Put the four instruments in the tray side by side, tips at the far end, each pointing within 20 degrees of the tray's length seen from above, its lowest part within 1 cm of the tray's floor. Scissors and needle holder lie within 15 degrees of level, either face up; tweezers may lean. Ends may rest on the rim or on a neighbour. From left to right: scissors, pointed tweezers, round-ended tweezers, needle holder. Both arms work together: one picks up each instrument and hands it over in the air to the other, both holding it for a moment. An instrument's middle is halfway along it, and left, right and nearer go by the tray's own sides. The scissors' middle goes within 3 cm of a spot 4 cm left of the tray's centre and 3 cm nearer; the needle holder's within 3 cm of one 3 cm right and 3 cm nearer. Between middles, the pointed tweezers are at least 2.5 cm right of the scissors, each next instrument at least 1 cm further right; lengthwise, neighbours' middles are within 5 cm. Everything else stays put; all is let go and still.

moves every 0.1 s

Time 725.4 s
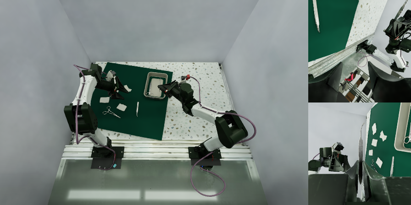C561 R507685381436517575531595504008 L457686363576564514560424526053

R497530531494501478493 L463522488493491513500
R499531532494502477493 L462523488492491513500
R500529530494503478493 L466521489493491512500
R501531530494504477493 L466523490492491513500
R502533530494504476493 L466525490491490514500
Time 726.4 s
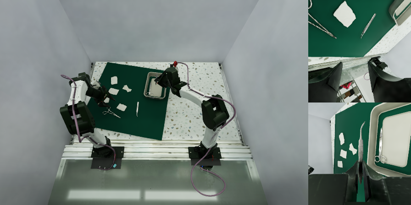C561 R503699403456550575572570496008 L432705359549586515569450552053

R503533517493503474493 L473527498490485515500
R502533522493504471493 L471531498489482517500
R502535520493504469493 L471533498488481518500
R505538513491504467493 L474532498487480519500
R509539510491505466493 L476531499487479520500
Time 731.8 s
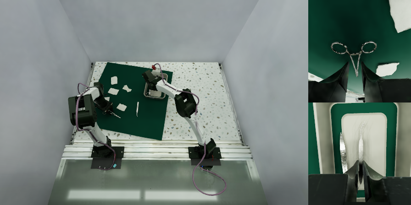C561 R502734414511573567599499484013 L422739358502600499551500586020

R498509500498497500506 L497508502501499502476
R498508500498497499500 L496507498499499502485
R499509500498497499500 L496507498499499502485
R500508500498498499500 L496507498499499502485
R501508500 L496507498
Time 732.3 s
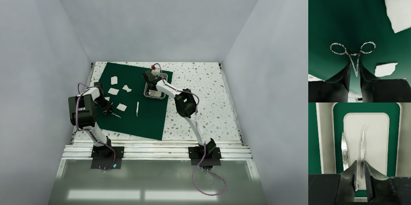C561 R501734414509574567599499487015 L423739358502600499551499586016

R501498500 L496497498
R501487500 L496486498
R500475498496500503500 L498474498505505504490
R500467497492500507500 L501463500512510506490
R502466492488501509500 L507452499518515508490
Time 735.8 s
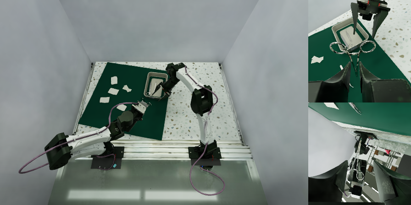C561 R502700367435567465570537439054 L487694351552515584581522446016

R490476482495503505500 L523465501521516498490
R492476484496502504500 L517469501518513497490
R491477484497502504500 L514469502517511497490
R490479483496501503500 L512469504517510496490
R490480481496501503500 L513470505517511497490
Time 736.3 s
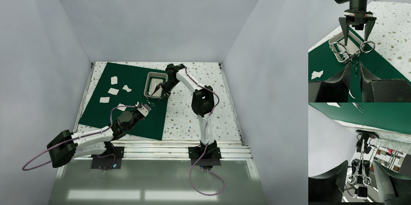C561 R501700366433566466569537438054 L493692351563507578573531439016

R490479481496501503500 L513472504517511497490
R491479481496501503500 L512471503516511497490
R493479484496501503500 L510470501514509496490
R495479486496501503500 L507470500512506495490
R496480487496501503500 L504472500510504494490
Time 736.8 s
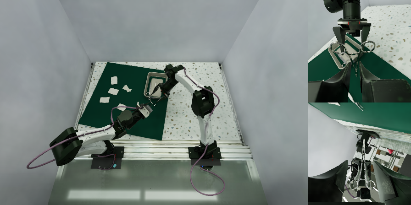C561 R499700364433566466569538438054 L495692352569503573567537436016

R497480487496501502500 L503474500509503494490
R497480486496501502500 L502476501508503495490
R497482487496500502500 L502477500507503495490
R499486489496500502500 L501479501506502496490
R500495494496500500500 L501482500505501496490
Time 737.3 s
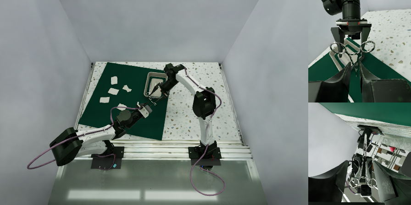C561 R498694361431563466567539437054 L496689352570498571566539436016

R501502497497501499500 L500486500504500497490
R502504499 L500489500503500497490
R501504500 L500493501
R500501502 L500497501
R500500503
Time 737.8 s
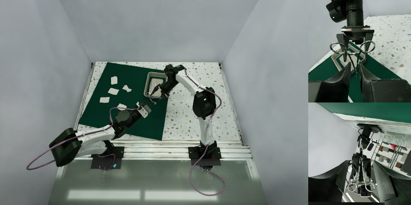C561 R498694360431563464567536435054 L496685352571494570567539437016

R500500502
R500500502
R500500502
R500500502
R500500502
R496501497
R491501491502500499500
R487501487
R485501484
R487502488502500499490
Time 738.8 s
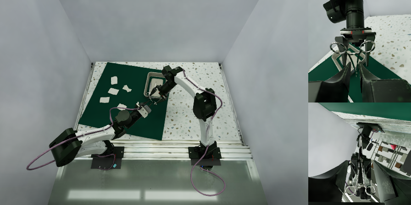C561 R495694356431563464568537436053 L496685352571494571567539437016

R491505493501501499490
R495506498501502498482
R497505500501501498489
R498504500501501498460
R499503499501500499465
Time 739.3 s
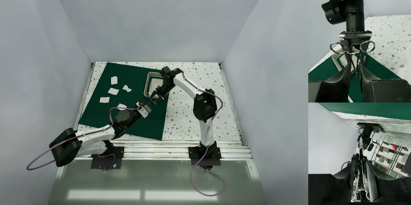C561 R493694355431563464567536435018 L496685352570493571567539437016

R499503499501500499476
R499503499502500499489
R499503499501500499489
R500503499501500499489
R499503499
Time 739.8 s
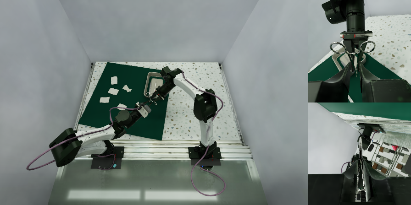C561 R493694355431564465567536435012 L496685353570494571567539437016

R499502499
R499502499 L500500500499500500524
L500500500499500500524
L500500499500500500522
hold
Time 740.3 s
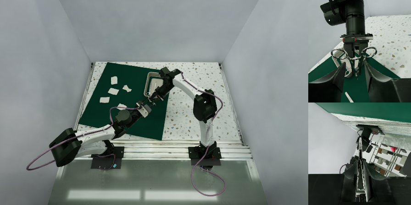C561 R492695354433565465568537437012 L496685353570494571567539437038

R503499503 L500502499
R503499503 L499502499
R503499502 L499502500
R507498506 L493503494499500500515
R511497510 L487504489499500500515
R518499521505500497490 L482509488492496502511
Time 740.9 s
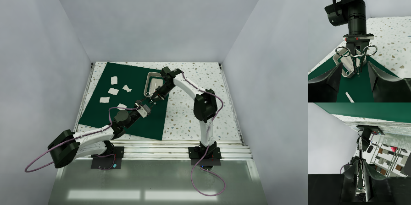C561 R494695356432565466567536435012 L495682351570491571568538437053

R520500528511498494490 L478519489484492505500
R520506535516497491490 L478533497475489509500
R521516538518496487490 L480540502471488511500
R521524538517496484490 L481539508470486510500
R521526540517496483490 L480539509469486510500
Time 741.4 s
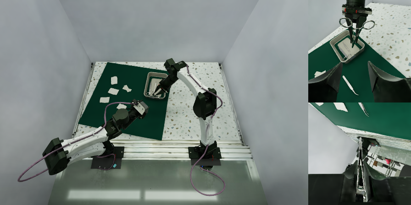C561 R500693369438576481571544444012 L489687350563512577573527437053

R520527541517496483490 L478540511469485510500
R520526541518496483490 L478540511469485510500
R519527541518497482490 L480539509470485509500
R519527541518497482490 L480538508470485509500
R518527541518497481490 L482535507470486508500
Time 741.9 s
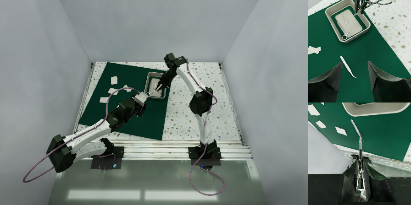C561 R505698383452588498579542455012 L482697356546543577581514444053

R517527542518496481490 L482533507470486508500
R517528541518497481490 L483532505471487507500
R516528539517496481490 L485532502470487507500
R515528536517496480490 L486532500470488507500
R512526539518496481490 L486531500470488507500
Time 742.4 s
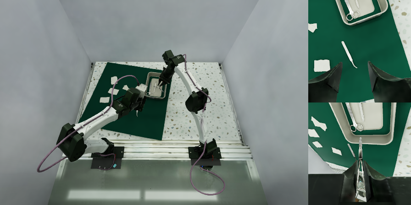C561 R509704397467593516586536465012 L477706361529570566590504457053

R512526536518497480490 L486530499470488507500
R510526533518496479490 L486529497470488507500
R507525531518496479490 L487528496470488507500
R505525533520496480490 L487527494470487507500
R505527533520496480490 L487527493470487507500
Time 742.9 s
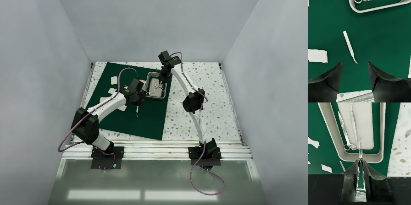C561 R512712405486594530594523473012 L474714365514588544596499471053

R506528532520496479490 L487526491469487507500
R504512533524496481490 L488525489469487507500
R501499535527496483490 L488524488469487507500
R500494530528496483490 L489524485468487507500
R500492528528497483490 L490523483468487507500
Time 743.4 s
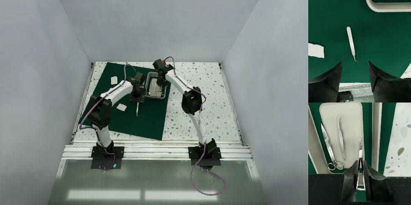C561 R514725408504590543598504481012 L472722368504598517599498487053

R500488525523498487490 L491516481475491506500
R500487523519499492490 L492514479482494505500
R500487522515500496490 L493510479488497503500
R503492517511501497490 L494509483491499502500
R502490515509501497490 L495510485492500502500
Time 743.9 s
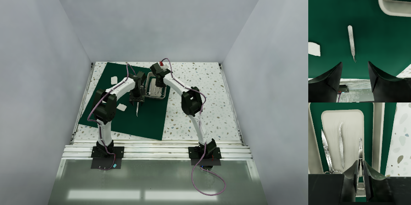C561 R513727411509584553599499484012 L471726367501600505600499494053

R502491514509501498490 L494513485492500503500
R502494512508501498490 L494516486493500503500
R503497511508501498490 L493518486493500503500
R503495511507501498490 L493520485492500503500
R502491512508501498490 L493518485492500503500
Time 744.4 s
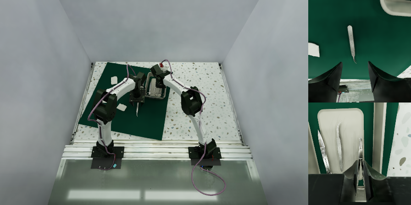C561 R514731411510584553599499484012 L471727367501600505600499494053

R501486513508501498490 L493515486493500503500
R501486512508501498490 L493513485493500503500
R502486511507501498490 L493512485493500503500
R502486511507501498490 L493511485493500503500
R502486511507501498490 L493511485493500503500
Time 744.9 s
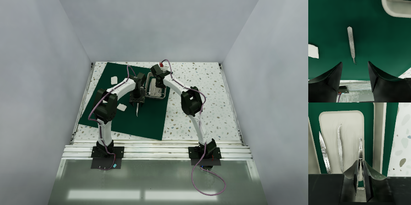C561 R514730412510583555599499484012 L471729366501600504600500494053

R502487510507501498490 L494510487493500502500
R501488508505500499490 L496507491495500502500
R500490505504500500490 L497503494497500501500
R499493502 L497500495
R499497501 L498498496
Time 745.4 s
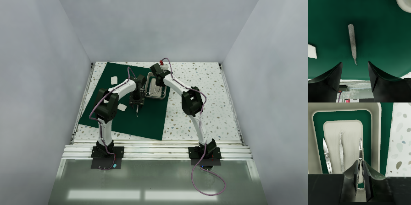C561 R514727415511579560599499483012 L470731364499600499600501494053

L499497498
R499505497 L500497500
R500505497 L500497501
R500505497 L500497502
R500505497 L500497502
R500505497 L501497502
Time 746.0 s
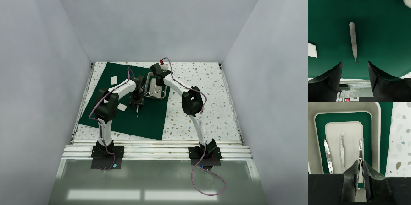C561 R514726415511579560599499483012 L470731363498600498600501494053

R500505497 L501497501
R499504498 L501498501
R499503499 L501497501
R498502499 L501498501
R499502499 L501498501
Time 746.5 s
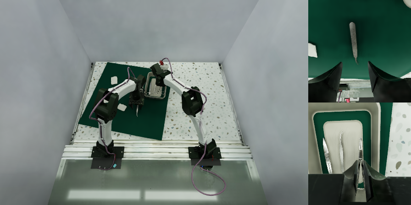C561 R514727414512579560599498483012 L470731363498600498600501494053

R497507498 L501506502501499500481
R496512497 L500514503501499499481
R496516497 L500520503501499499485
R496519499 L500524503
R497517501 L501522504501499500493
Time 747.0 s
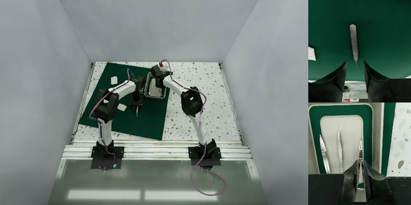C561 R514730413512580559599497484012 L469734363499600499600501494033

R497516503 L502522504501499500493
R498517503 L501520503500499500495
R498516503 L500520502
R498517503 L500518501
R499517502 L500517501
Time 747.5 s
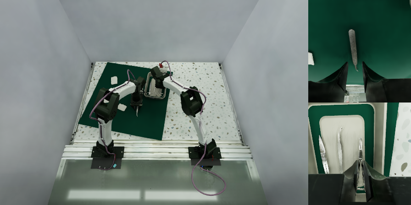C561 R514732413511579560599498484012 L470736364500600501600500495028

R499517501 L499517500
R499517501 L499516499
R499515501498500500514 L499516499498499501472
R500514501498500500507 L499515498497499501472
R500514500498500500506 L499514498498499501481
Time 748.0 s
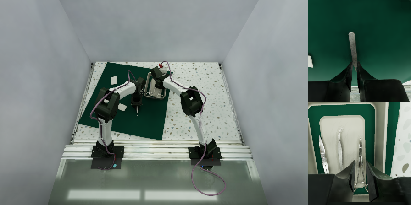C561 R513733414511579560599499484020 L470737364500600501600500495009

R500514500 L499511498498499501491
R500515500 L498511498497499501491
R500514500 L498511498497499501491
R501513500 L498511498
R501500500 L498500498
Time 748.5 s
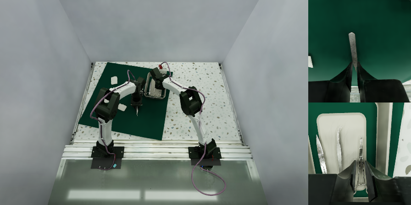C561 R513736413511580559599498484019 L470737364501600500600500495009

R501483500 L498490498
R501469498495501504500 L500482498505504501491
R500459496491501509500 L502476500513508500491
R501453491487501513500 L505469500521511499491
R505457483483502515500 L508463502527514498491
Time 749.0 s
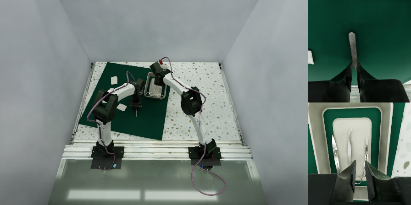C561 R510724414502583556599507486019 L469735361500600505600500492009

R509465473479502514536 L514459508532517497491
R508469466477502515536 L516460514534517496491
R505472460477501515527 L516464514533517497491
R504473456476500515500 L516465514533516497491
R504472455477500516500 L518465514533516497491
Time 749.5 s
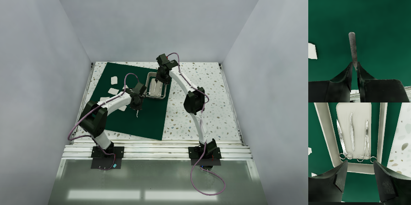C561 R512714407487592537596521481054 L473727359508594534597501474009

R503466457479501517500 L520463515534516497491
R503465458479501517500 L521461516535516496491
R502459457481501518500 L522460516536516496491
R501452458483501519500 L522459515536515496491
R501452458483502519500 L523458515536515495491
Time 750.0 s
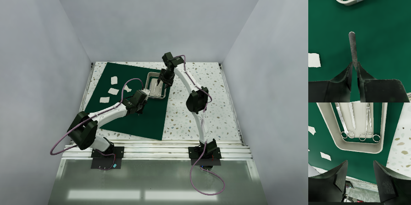C561 R513709396471595515591532474054 L478721358520580557590508457009

R501453456483502519500 L524456516536514495491
R501455456482502520500 L524455516536514494491
R501459456481501520500 L525453515537514494491
R500459459482501520500 L526452514537514493491
R499461460482501520500 L527450513537514492491
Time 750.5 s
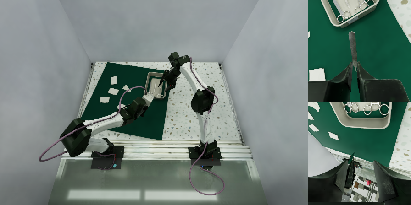C561 R513701385453588497583543464054 L484716359534559573581521446009

R498461460482501520500 L527448512538514491491
R497461460482501520500 L527446512538513491491
R497460462482501521500 L528444510538513490491
R495462463482501521500 L528442510538514489491
R494464464482502521500 L528442509538514489491
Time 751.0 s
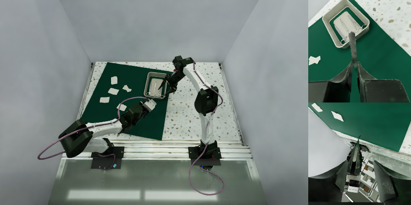C561 R513697376437576481573549454054 L490709360549532581573536442009

R495467471487501517500 L523451507530511491491
R493469476492501513500 L523454505528511491491
R492470483497501509500 L523454503526511491491
R492473483499501507500 L522457501525511491491
R493475486499501506500 L518462500521509492491
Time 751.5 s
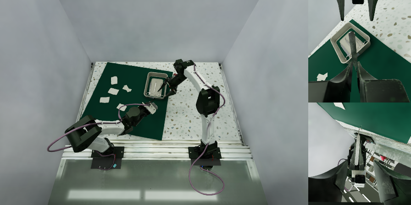C561 R511695371431568476569550448054 L496705362559513580567547443009

R493476485499501505500 L516462500520508492491
R492477485500501505500 L515462501520508491491
R492479484499500505500 L514465501520508492491
R491478483500500505500 L513467502520508493491
R492477486500500505500 L511466501519507493491
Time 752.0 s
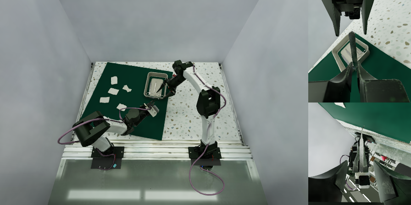C561 R509695369431568476568551447054 L500702363566502575563553443009

R494478487500500505500 L508465501516505492491
R496477489500500505500 L505467500513503493491
R498478490500501504500 L503470499511502493491
R498477489499500504500 L502474500509501494491
R498477489499500504500 L501477500508501495491
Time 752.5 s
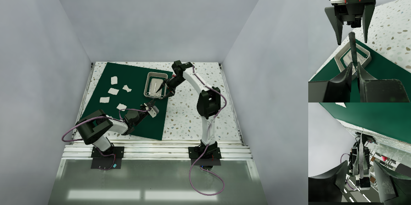C561 R508694368430567477567552447054 L502699363568495573563554445009

R498479490499500504500 L501479500507501496491
R499485492499500503500 L501481500506501496491
R500493494 L500485500505500497491
R501500497 L500488500503500497491
R501505499 L500491500
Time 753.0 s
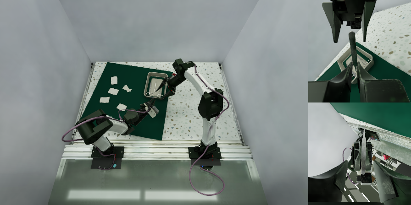C561 R508688366427565477565555448054 L502695363569490572564556447009

R501506500 L500494500
R500506501 L500496500
R500505501 L500497500
R500505501
R500505501
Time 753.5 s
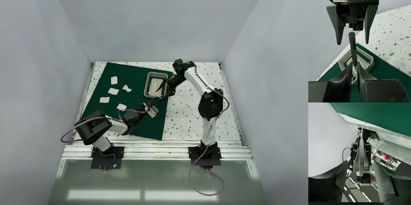C561 R508688365427565477565554447054 L502694363569488572565555447009

R500505501
R500504502
R500503502
R500503502
R496504499
R492505495501501499500
R488505491
R486502488
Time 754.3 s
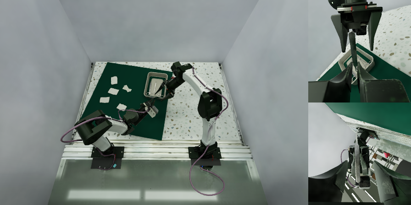C561 R506693363429565473567550445054 L502694363569488572565555447009

R488494492505501500490
R492488495507501501490
R496485500508501501482
R499487501507501501489
R501489501507501501460
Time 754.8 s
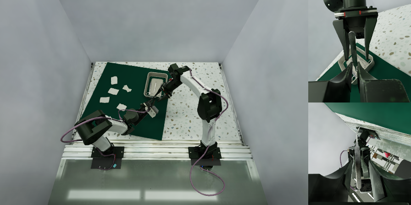C561 R503693361429565473567550445030 L502695363569489572564556447009

R501489501506501501465
R501489501506501501476
R502489500506500500491 L499497502
R502490499505500500491 L499497502
R502492499504500500491 L499499502
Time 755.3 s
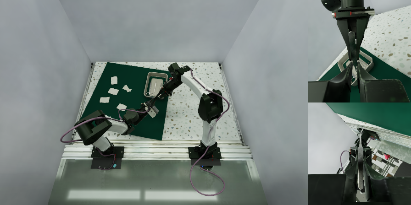C561 R503692361428565476566552446010 L503693362570488571564555447009

R501495499 L498502501
R501498499 L498505501
L498506501499498502523
L497506501499498502523
L498506501499498502521
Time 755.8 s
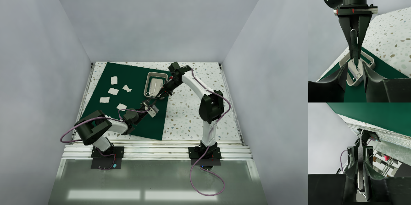C561 R503690361428566478566553447010 L502693363568487572566555448030

L500506499
L502505498
L502504498
L502504498
R504500505 L497505492500502501523
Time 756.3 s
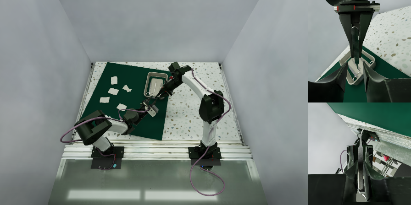C561 R503690361428566477566554448010 L501693364567488573566555449033

R509499510 L490506487500502501523
R513502524505501495491 L479506492500499501517
R516506538511501490491 L470499499501495499500
R512510535511501490491 L477489503503496497500
R510521537512501486491 L475489509503494497500
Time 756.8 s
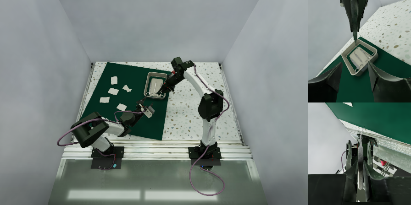C561 R507688368431571484568556453010 L494696363564491576567556451053

R509528538512501482491 L474492512502494498500
R506526536511501484491 L478495510502495499500
R505528541514502483491 L476494512502495499500
R505531542515502482491 L477495512502496499500
R504526537513502484491 L481496509502497499500
